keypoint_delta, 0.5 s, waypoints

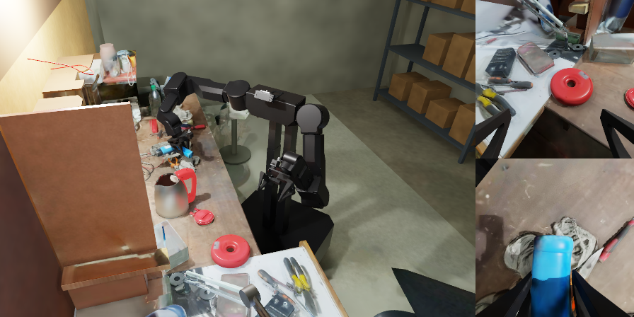R -273 986 1506, 32 93 -18, -55 3 -83, 39. L 121 867 1027, -56 46 -69, -75 7 66, 99. Base. Camera 1077, 0 56 83, 100 0 0

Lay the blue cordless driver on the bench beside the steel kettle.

R461501421476501459517498525 L500500500 B500500500
